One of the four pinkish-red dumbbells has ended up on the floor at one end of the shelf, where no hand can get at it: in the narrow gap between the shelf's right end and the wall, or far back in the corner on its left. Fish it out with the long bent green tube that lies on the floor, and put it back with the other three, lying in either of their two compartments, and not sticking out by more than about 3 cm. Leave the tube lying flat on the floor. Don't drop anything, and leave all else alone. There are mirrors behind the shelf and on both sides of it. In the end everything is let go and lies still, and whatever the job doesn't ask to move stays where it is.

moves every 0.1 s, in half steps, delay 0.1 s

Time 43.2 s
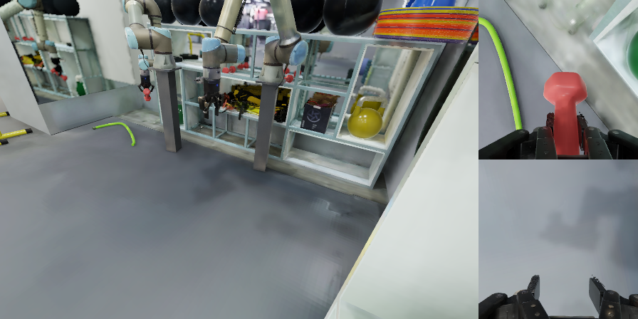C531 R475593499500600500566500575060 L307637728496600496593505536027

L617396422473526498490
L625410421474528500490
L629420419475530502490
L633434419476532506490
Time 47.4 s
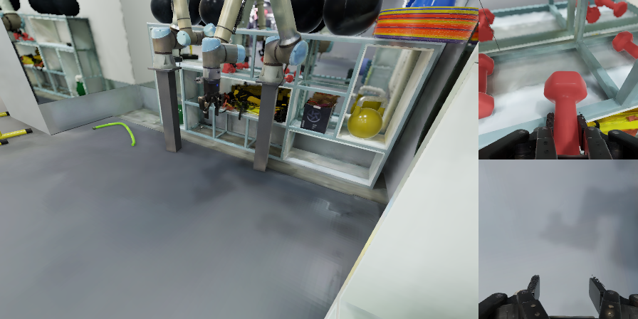C531 R475593499500600500566500575060 L497559675549570551572500431027

L552512597496482502490
L551516598496484502490
L548520597496484502490
L540534587497486503490
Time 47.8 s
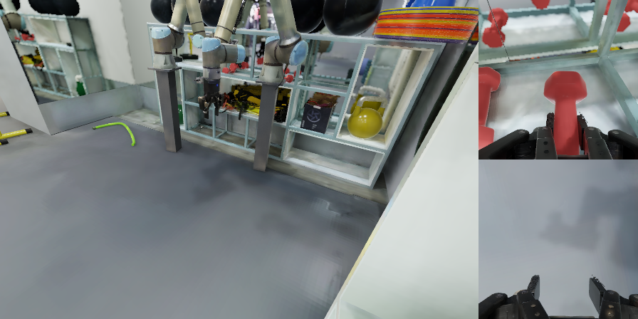C531 R475593499500600500566500575060 L506562693542572555580500439027

L532546575495488504490
L524550551497494503490
L520544537
L512534517
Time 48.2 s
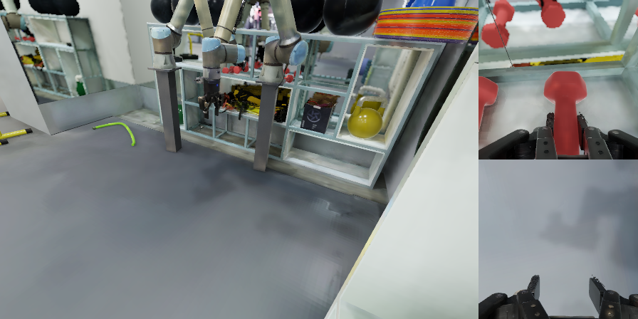C531 R475593499500600500566500575060 L511570706537574556583500445027

L507526510
L503512501500500500523
L502504499500500500523
L502498499500500500523
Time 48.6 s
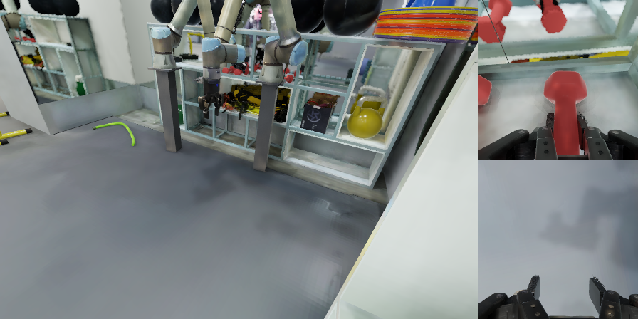C531 R475593499500600500566500575060 L512574708537574556583500445031

L502498499500500500515
hold
hold
hold
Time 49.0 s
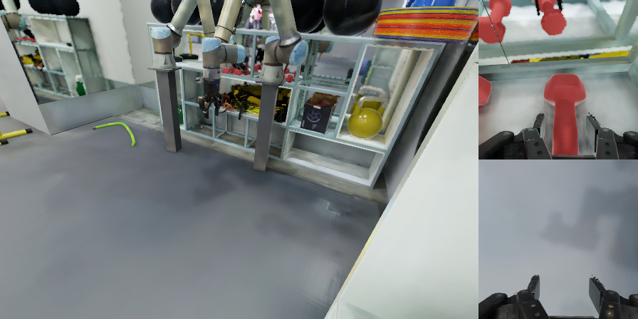C531 R475593499500600500566500575060 L513574707537574556583500445050

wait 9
L492482491
L485462480
L480442467
L478436464500502500500
L471440443503510497500
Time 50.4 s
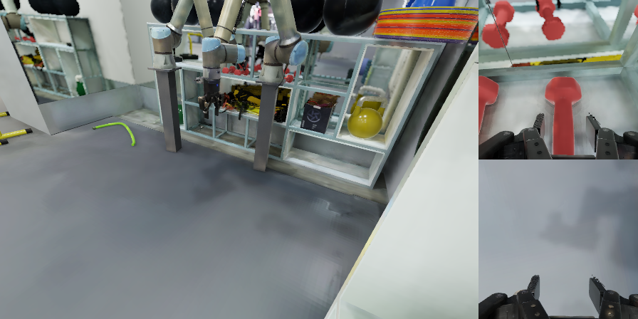C531 R475593499500600500566500575060 L510566703537574556583500445050

L465450428505514496500
L456466408505520496500
L452472403504520498500
L448478398503524497500
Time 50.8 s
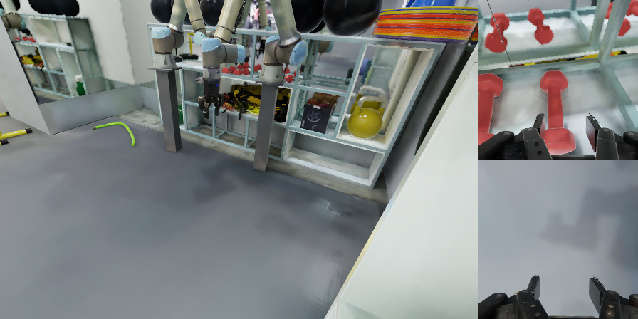C531 R475593499500600500566500575060 L504558690544572554578500437050

L446478399503524497500
L455484419501522497500
L464488437501516497500
L483494470500508500500
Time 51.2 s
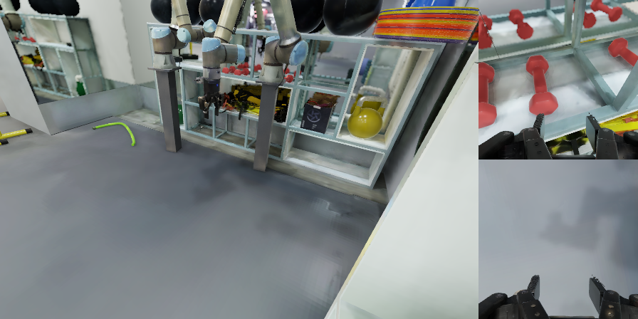C531 R475593499500600500566500575060 L495554673553570548568499427050

L490498487
hold
hold
hold
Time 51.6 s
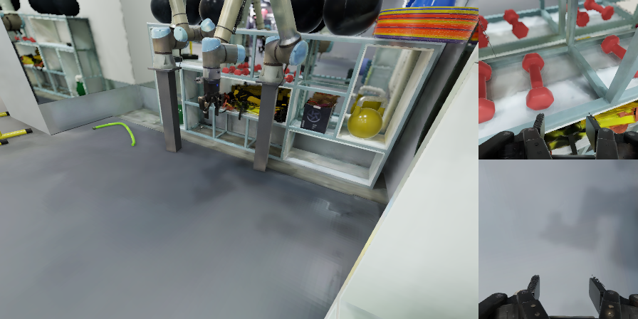C531 R475593499500600500566500575060 L494553670554570547566499425050

hold
hold
hold
hold
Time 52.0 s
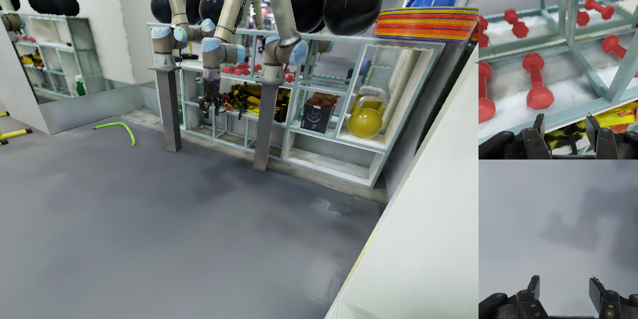C531 R475593499500600500566500575060 L494553670554570547566500425050

hold
hold
hold
hold
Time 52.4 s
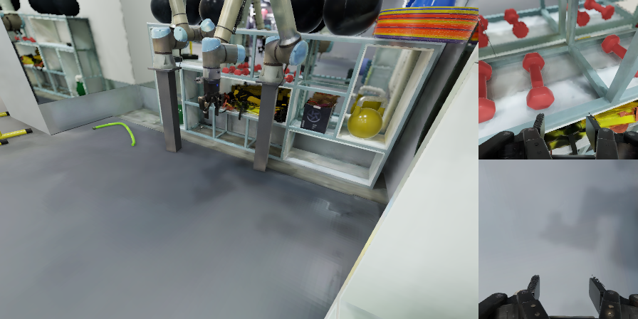C531 R475593499500600500566500575060 L494553670554570547566500425050

hold
hold
hold
hold
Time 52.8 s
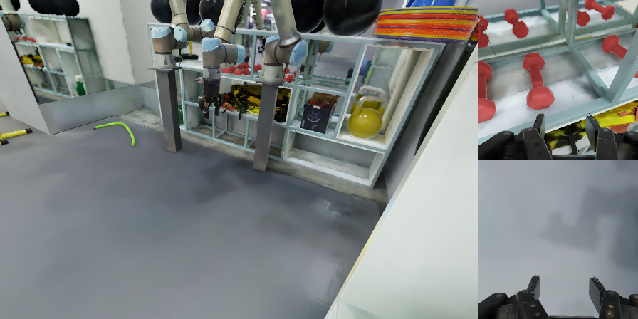C531 R475593499500600500566500575060 L494553670554570547566500425050

done
